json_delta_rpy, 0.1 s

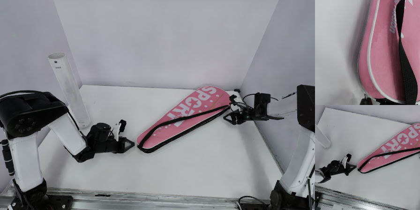R 469 -384 47, 60 43 -67, -56 83 4, 65. L 273 127 24, 45 -72 -53, -41 -69 60, 0. Camera -174 7 670, 75 1 -66, 3 -100 2

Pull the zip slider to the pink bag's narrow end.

{"right": {"position": {"x": 4.8, "y": 2.9, "z": -8.7}, "rotation": {"roll": 0.1, "pitch": -0.2, "yaw": -0.1}, "grip": 0.71}}
